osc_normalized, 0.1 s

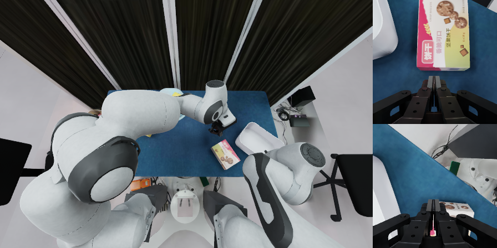R 271 -317 154, -4 3 -100, -67 74 5, 1. L 434 -153 123, -31 -27 -91, -61 79 -3, 1. Camera 191 11 858, 35 4 -93, 11 -99 0

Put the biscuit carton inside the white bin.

[-0.009, 0.034, -0.016, -0.017, 0.023, -0.013, 0.99, -0.003, 0.002, -0.008, 0.006, 0.004, 0.001, 0.99]
